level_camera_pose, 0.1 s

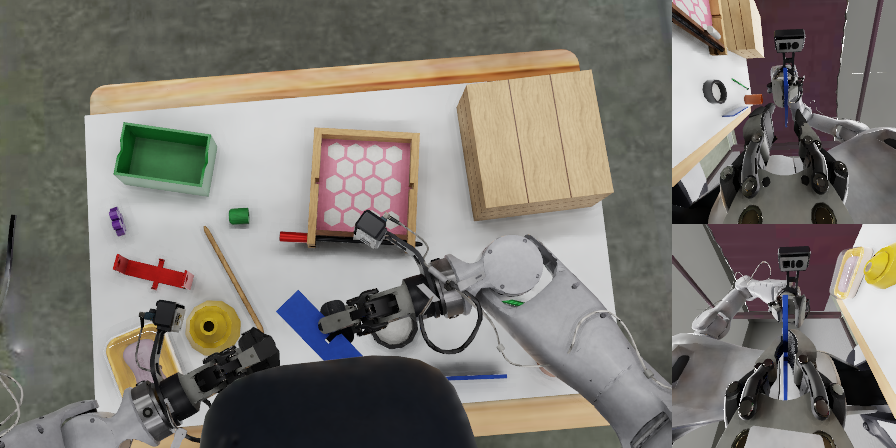R -14 1125 60, -96 0 -29, 0 100 0, 6. L -88 1128 33, 87 0 49, 0 -100 0, 25. Camera 1345, 0 99 17, 100 0 0
R497781265404500471500600500006 L478782258587500549500400500025

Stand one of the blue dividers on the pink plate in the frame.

R497781265404500471500600500000
